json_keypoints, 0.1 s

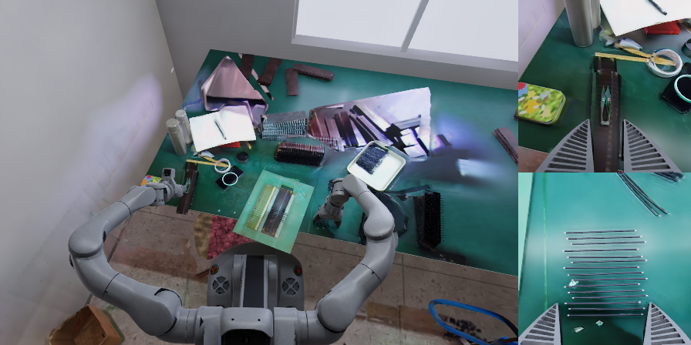R 528 -348 16, 1 0 -100, -22 -98 -1, 106. L 653 366 137, 58 -1 -82, -1 -100 0, 40. Camera -114 -37 1420, 56 1 -83, 2 -100 0
{"right": {"points": [526.2, -348.5, 135.6, 541.4, -286.8, 16.0, 514.1, -409.4, 15.2]}, "left": {"points": [583.6, 367.5, 235.5, 652.3, 336.4, 137.4, 653.0, 396.5, 137.2]}}

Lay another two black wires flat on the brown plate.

{"right": {"points": [524.4, -350.1, 134.6, 539.2, -288.0, 14.9, 511.6, -411.5, 14.4]}, "left": {"points": [583.5, 367.6, 235.3, 652.2, 335.7, 137.2, 652.9, 397.4, 137.0]}}
